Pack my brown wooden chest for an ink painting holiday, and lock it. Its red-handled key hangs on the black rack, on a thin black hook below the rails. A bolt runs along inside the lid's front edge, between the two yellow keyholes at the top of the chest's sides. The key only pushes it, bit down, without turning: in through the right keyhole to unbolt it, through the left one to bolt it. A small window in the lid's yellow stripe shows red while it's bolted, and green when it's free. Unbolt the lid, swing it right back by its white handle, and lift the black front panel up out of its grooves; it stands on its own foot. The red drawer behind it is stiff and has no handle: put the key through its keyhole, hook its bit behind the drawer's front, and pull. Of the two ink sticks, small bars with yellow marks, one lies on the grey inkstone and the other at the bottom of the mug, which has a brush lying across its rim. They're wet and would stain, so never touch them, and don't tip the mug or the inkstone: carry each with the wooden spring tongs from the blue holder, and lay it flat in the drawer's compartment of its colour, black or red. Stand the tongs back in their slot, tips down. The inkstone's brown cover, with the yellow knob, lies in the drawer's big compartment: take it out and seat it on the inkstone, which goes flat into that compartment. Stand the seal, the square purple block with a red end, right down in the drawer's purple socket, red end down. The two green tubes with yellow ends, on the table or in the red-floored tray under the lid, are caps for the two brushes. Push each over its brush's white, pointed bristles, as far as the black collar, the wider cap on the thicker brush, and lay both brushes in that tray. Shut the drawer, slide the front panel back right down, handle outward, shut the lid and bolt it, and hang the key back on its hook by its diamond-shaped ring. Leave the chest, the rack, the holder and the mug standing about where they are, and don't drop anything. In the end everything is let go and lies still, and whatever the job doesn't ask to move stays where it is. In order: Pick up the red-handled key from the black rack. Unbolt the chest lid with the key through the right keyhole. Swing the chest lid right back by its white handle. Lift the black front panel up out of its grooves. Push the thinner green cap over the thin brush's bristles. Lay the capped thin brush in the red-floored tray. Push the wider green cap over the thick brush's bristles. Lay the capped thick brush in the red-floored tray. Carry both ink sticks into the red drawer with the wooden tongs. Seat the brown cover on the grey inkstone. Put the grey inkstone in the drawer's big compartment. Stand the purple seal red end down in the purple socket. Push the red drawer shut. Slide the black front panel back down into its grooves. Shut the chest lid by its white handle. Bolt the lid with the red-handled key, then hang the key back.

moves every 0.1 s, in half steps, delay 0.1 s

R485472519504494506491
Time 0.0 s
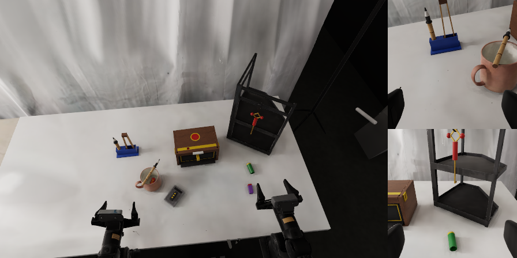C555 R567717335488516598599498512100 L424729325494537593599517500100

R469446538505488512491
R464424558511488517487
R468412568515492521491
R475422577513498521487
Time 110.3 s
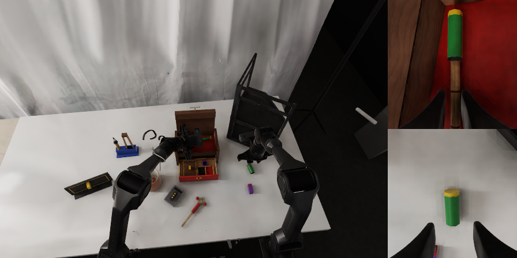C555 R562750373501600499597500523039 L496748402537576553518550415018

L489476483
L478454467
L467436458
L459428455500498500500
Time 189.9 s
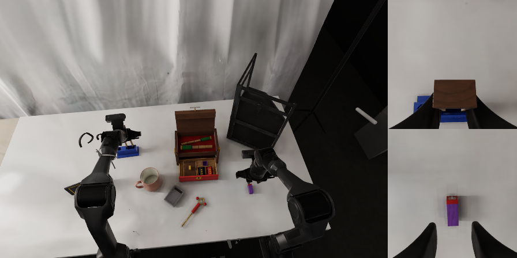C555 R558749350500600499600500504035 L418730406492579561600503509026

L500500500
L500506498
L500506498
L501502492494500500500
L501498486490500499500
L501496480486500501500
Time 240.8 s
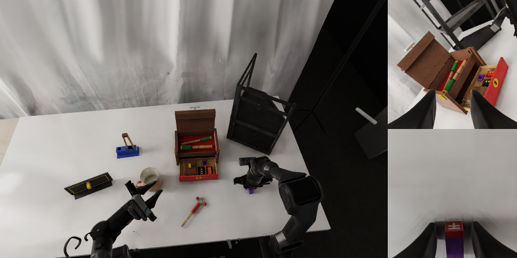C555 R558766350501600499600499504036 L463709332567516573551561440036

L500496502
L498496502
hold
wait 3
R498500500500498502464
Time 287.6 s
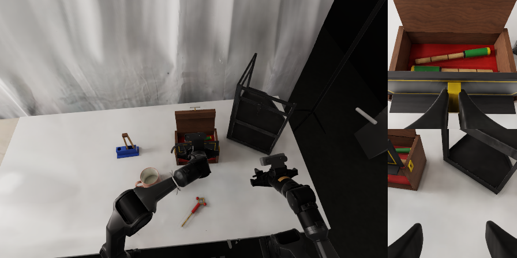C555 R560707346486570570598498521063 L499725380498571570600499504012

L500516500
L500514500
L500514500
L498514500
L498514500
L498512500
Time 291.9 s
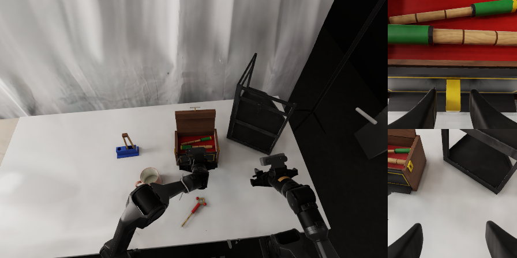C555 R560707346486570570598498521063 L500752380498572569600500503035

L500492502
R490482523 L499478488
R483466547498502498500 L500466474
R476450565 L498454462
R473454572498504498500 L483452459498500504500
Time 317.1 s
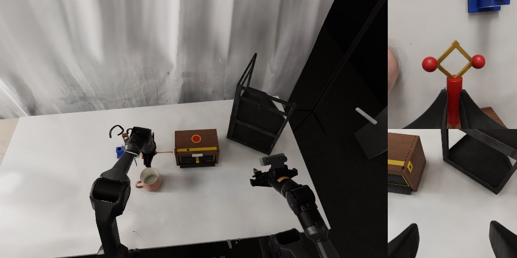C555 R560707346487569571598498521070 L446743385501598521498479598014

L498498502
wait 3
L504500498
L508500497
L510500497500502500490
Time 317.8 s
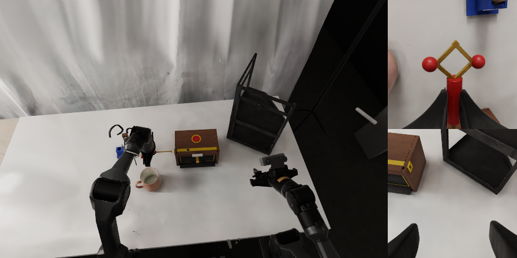C555 R560707346487569571598498521070 L445742385500598521497479598014

L512498497
L514500497
L518500497
L520498497
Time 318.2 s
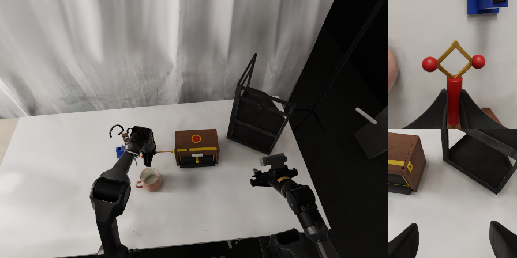C555 R560707346487569571598498521070 L447742385500598521497479598014

L520500499
L522500499
L522500499
L522500499
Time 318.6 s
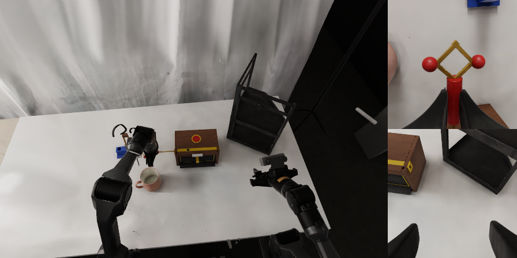C555 R560707346487569571598498521070 L449742385500598521497479598014

L522500499
L522500499
L520500497
L522500497
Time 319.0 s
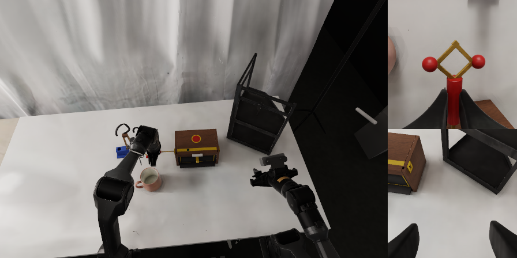C555 R560707346487569571598498521070 L452742385500598521497479598014

L522500497
L526500500
L524500500
L524502498
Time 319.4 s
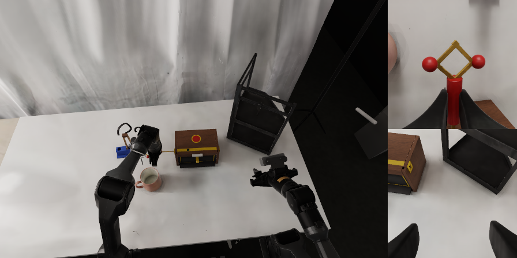C555 R560707346487569571598498521070 L452742385498598520496480598014

L520502497
L520502497
L520502497
L520502497
L516502499
L512500499
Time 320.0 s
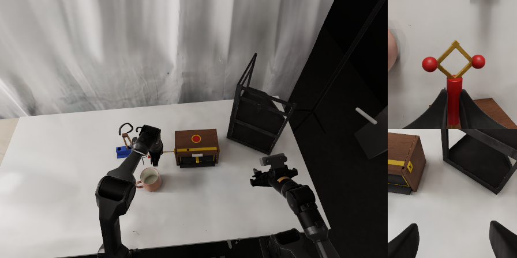C555 R560707346487569571598498521070 L454742385498598520497480598014

L508500501
L506500500
L506500500
hold
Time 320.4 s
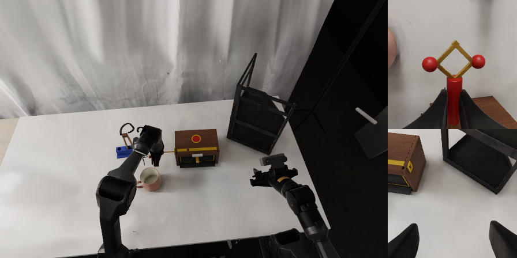C555 R560707346487569571598498521070 L454742385499598520497480598014

hold
L496498500
L490496501
L486496501
L486496501
L480494501
L474494500
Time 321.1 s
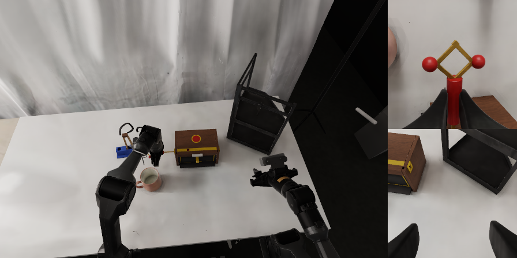C555 R560707346487569571598498521070 L454742385500598520497480598014

L472494500
L470494500
L464494500
L460492499
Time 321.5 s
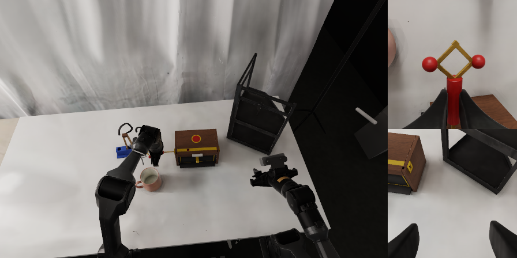C555 R560707346487569571598498521070 L454743385501598520498480598014

L456492497
L456492497
L458494497
L458494499
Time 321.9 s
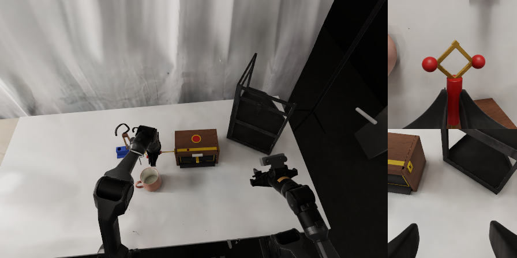C555 R560707346487569571598498521070 L451742385502598520498480598014

L458494499
L458494497
L464494498
L470492498
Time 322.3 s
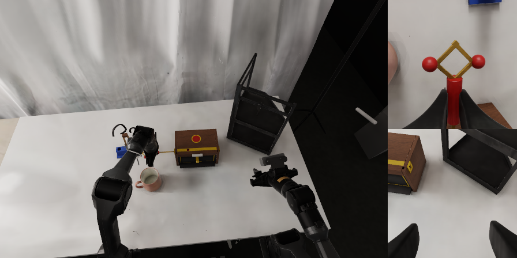C555 R560707346487569571598498521070 L448743385501598520498480598014

L474492498
L474492498
L474492498
L474492498
L478494499
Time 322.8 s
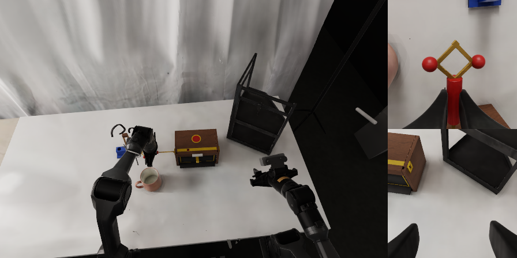C555 R560707346487569571598498521070 L447742385501598520497480598014

L486496497
L492500497
L494500498
L496500498
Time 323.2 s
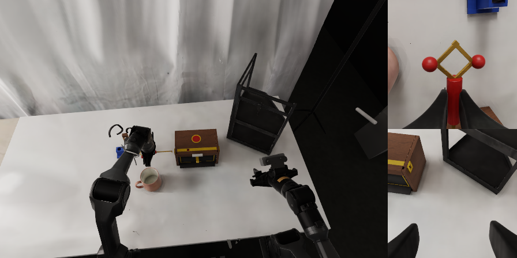C555 R560707346487569571598498521070 L446742385501598520497480598014

hold
hold
hold
L490472495
L483444491
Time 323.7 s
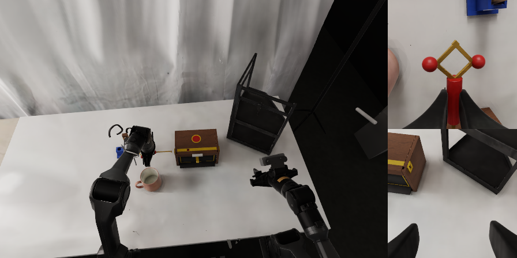C555 R560707346487569571598498521070 L445741385500598520497480598014

L490430497504508500490
L503426508508516499490
L535450522516530497490
L558474532518538495490
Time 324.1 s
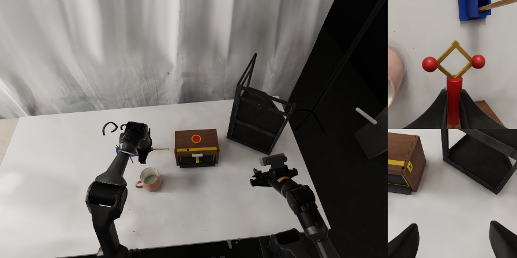C555 R560707346487569571598498521070 L444731385501597523505477597014

L576486539522542495490
L585488544526544496490
L587490544528544496490
L587492544528544496490
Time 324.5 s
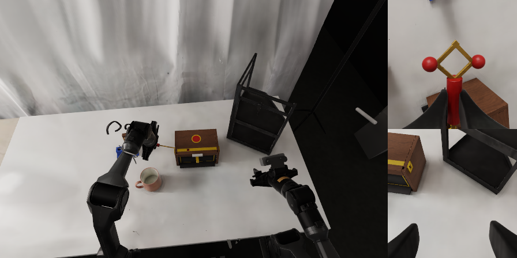C555 R560707346487569571598498521070 L454729390508594533527466590014

L588494540528544496490
L588494538526544498490
L588492534528542498490
L588490532528542500490
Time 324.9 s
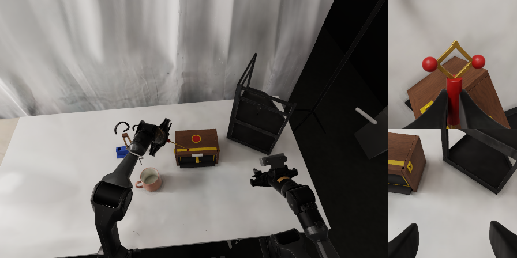C555 R560707346487569571598498521070 L466727395518589543548454575014

L590486530532542500490
L592484528532540500490
L593482526534540500490
L593480522534538500490
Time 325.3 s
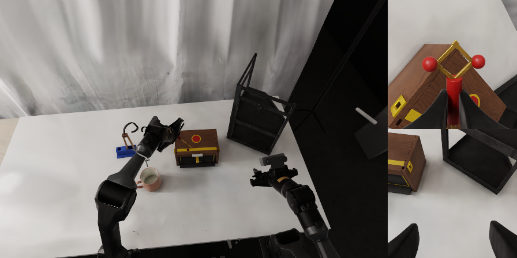C555 R560707346487569571598498521070 L479725399527581551564445554014

L591478520536538500490
L591476518536536500490
L591476514536534500490
L590476510536534502490
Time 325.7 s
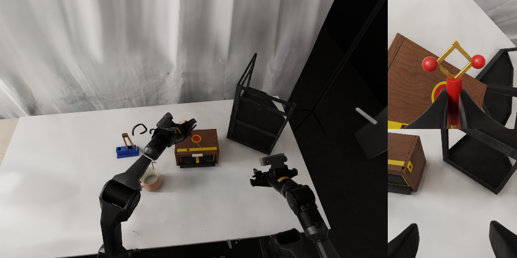C555 R560707346487569571598498521070 L493721401537572559574438528014

L590472508538532502490
L588470506540532503490
L588466504542530503490
L586464502544528503490
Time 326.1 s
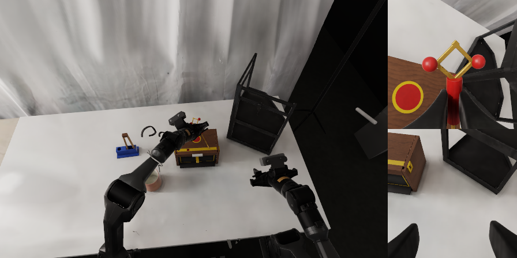C555 R560707346487569571598498521070 L506717401547561564579438501014

L584464497544526503490
L583462493544524503490
L579462489544522505490
L577462487544520505490
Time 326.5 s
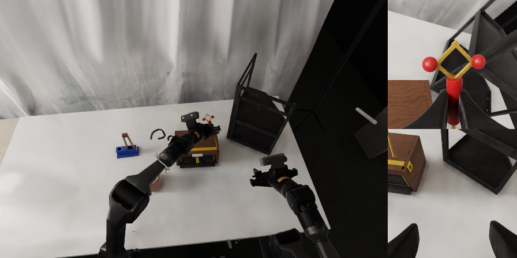C555 R560707346487569571598498521070 L518711399555547569579444475014

L575462485546520505490
L575462483548518507490
L575460481550516507490
L575462481550512507490
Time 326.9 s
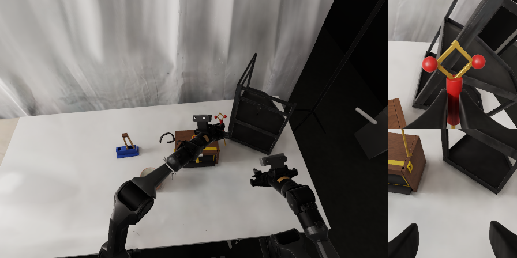C555 R560707346487569571598498521070 L530705396562533571577458452014

L577464485550508505490
L577464489550506505490
L578470495548504505490
L574478501544502503490
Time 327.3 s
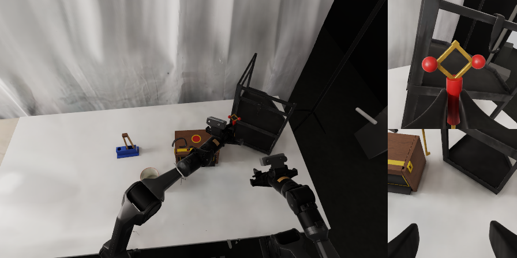C555 R560707346487569571598498521070 L542701393565518574576478438014

L564486502536500502490
L552494503528498500490
L542496503522496499490
L534496502518496497490
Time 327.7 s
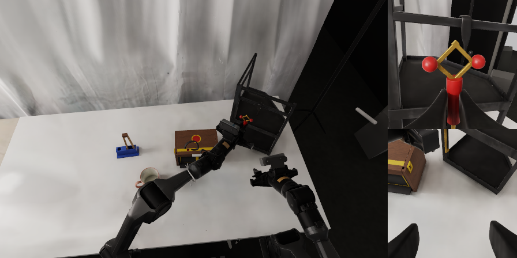C555 R560707346487569571598498521071 L551702393566508575575492435014

L528496502514496497490
L524494502512496497490
L522494501512496497490
L522494501510498495490
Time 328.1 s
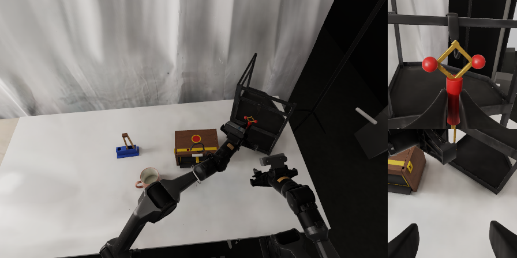C555 R560707346487569571598498521071 L555703393565504576576498435014

L522496501510498495490
L518496501508498495490
L512492499506498496490
L508490499504498494490
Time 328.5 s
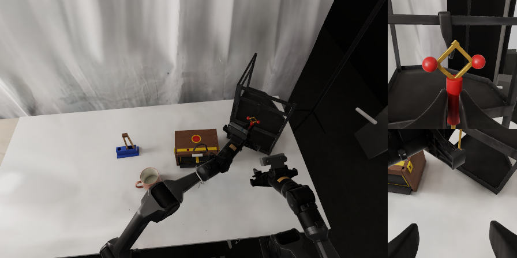C555 R560707346487569571598498521071 L557704393565502576576501435014

L506488498504498494490
L506490500502498494490
L506492500502498494490
L504494500
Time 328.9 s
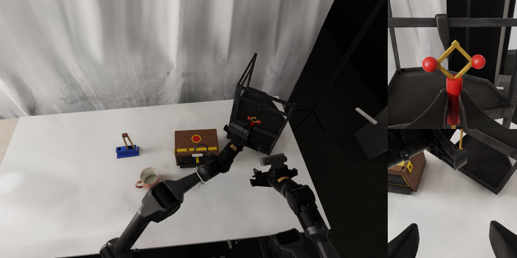C555 R560707346487569571598498521071 L558703393565500576576501435014

L502496500
hold
hold
hold
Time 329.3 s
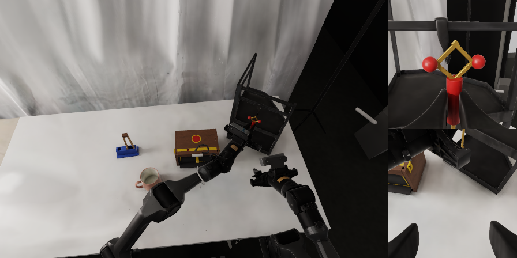C555 R560707346487569571598498521071 L558702393565499576576500435014

hold
L503500510500504500490
L507502520498508500490
L510504527498512500490
L510508531498512502490
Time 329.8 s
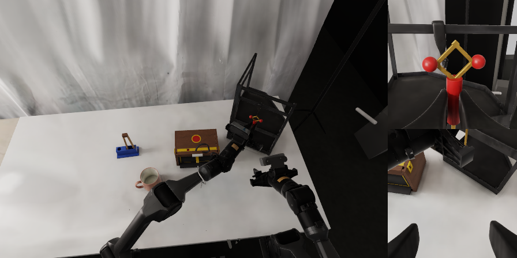C555 R560707346487569571598498521071 L560701394567498574574499433014

L510510531498512504490
L510514527498510504490
L509516521496506504490
L507518518
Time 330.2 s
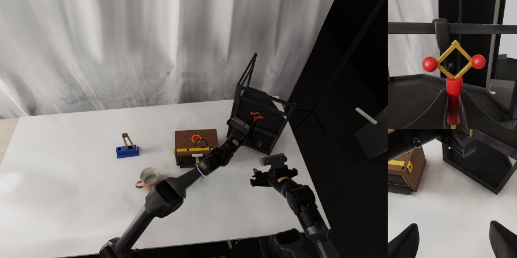C555 R560707346487569571598498521071 L562702399571498570570500429014

L505520516
L503518516
L501518516
L499520514
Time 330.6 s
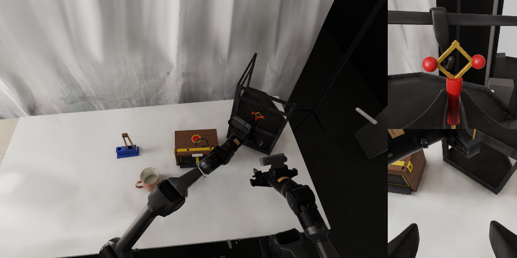C555 R560707346487569571598498521071 L564705400571498570570500429014

L497518512
L495518510
L495514510
L493508508
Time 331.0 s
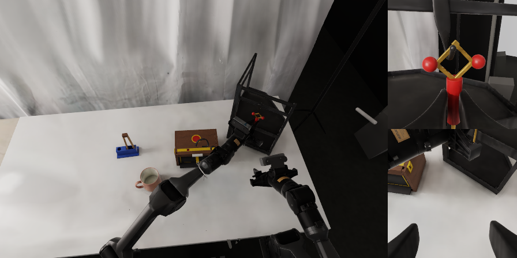C555 R560707346487569571598498521071 L564707401571499570570499429014

L493504508
L494502506
L494502506
L496502506
L496504506
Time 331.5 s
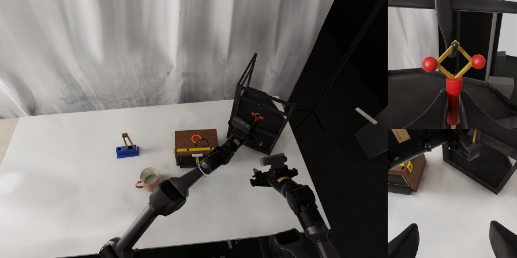C555 R560707346487569571598498521071 L564707401571499570570499429014

L498504504
hold
hold
hold
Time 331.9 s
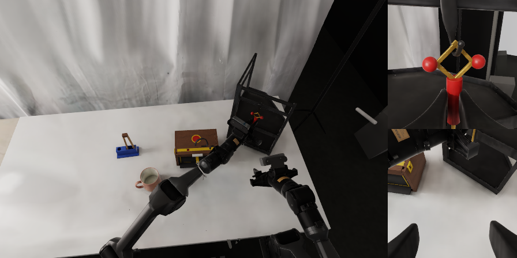C555 R560707346487569571598498521071 L563708402571500570570499429014

hold
hold
L500500500502500500529
L500500500502500500529
L500500500502500500521
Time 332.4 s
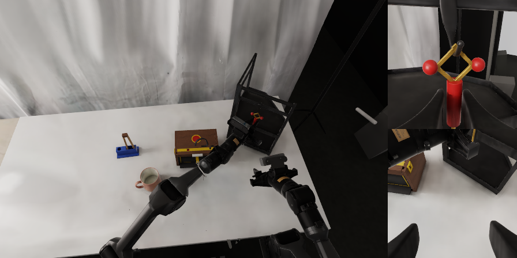C555 R560707346487569571598498521071 L563708402571500570570500429038

hold
hold
hold
hold
L485500485
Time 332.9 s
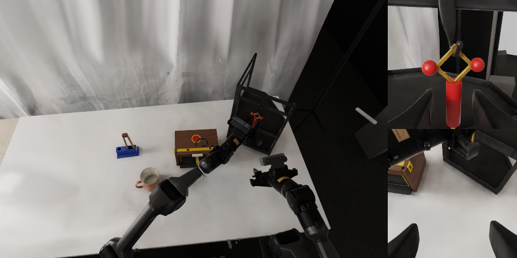C555 R560707346487569571598498521071 L563707402571499570570500429041

L470500468
L455500453
L448488443
L436468460500498498500
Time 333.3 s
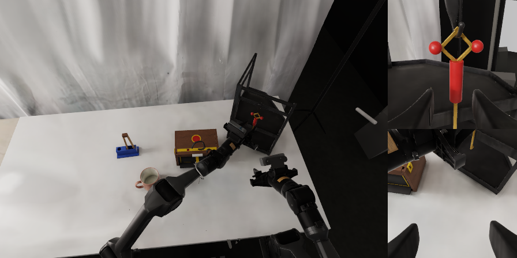C555 R560707346487569571598498521071 L557710397571501571571500429041

L427454483498496500500
L430452495496494502500
L423450511496492504500
L423454515494490506500
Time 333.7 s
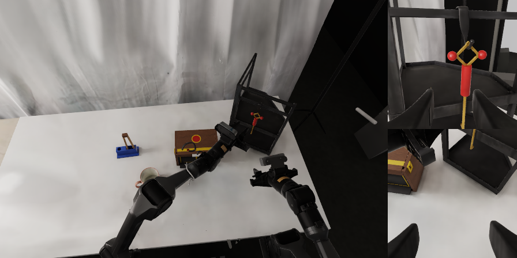C555 R560707346487569571598498521071 L546703395569502573573499431041

L423458517492490507500
L445472510493492508500
L441474506492492507500
L434474504491492509500
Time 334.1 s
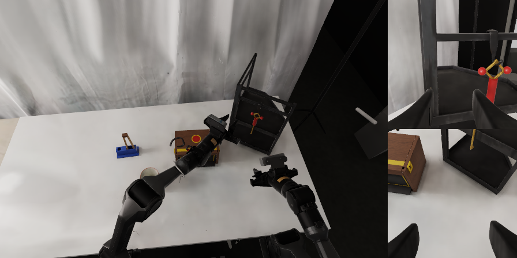C555 R560707346487569571598498521071 L536696398565505576576499435041

L422468505489490509500
L440474504493492508500
L438476500493492508506
L432480494492492507506
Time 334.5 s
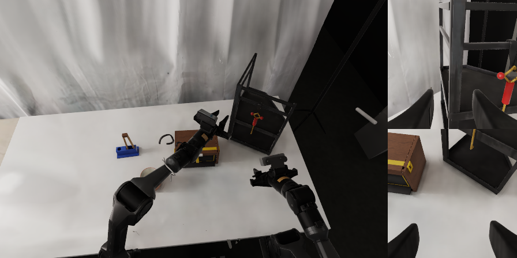C555 R560707346487569571598498521071 L525691399561509579579499439043

L418476493489490509500
L436480496492492507500
L436480492492492507500
L431484486492492507500
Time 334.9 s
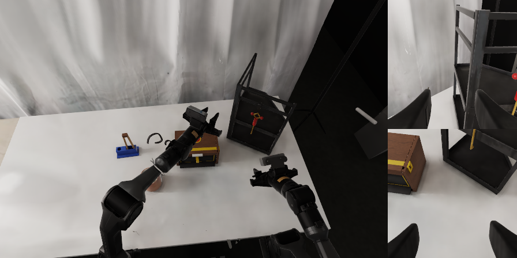C555 R560707346487569571598498521071 L514686399556514582582500443046

L417484483489490509500
L437486486492492507500
L437488482492492507500
L431490476490490507500
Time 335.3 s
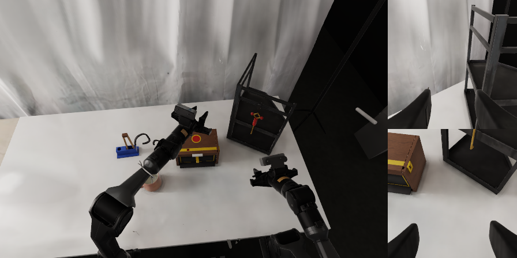C555 R560707346487569571598498521071 L503682398552518584585500447046

L418490473488488507500
L437492480490490505500
L438492474492490505505
L432496468490490507505
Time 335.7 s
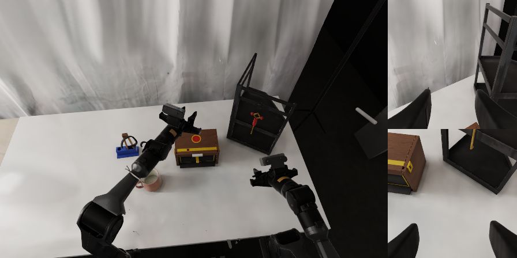C555 R560707346487569571598498521071 L492679395546522586588500452048

L420496463487488509500
L440498470490490505500
L440500466490490505500
L434506462490490505500
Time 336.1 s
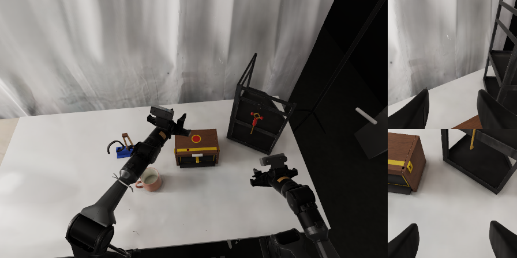C555 R560707346487569571598498521071 L481677391541527587590501457050

L421506455488488507500
L442504464490490505500
L445506458490490505500
L439512454488490505500
